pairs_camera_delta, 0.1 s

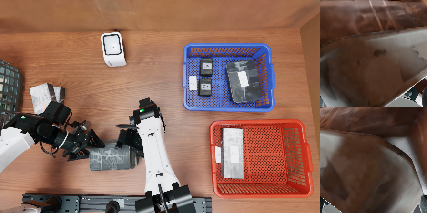R -123 168 598, -59 58 56, 80 46 38, 83. L -244 166 599, 69 48 54, 72 -54 -44, 86. Camera 699, -4 -13 -99

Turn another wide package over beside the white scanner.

R: position x=-17 y=-15 z=-31 rotation rx=+6.3 ry=-4.4 rz=+0.7 grip=-1 | L: position x=+18 y=-12 z=-39 rotation rx=+5.5 ry=+5.0 rz=-1.2 grip=+1
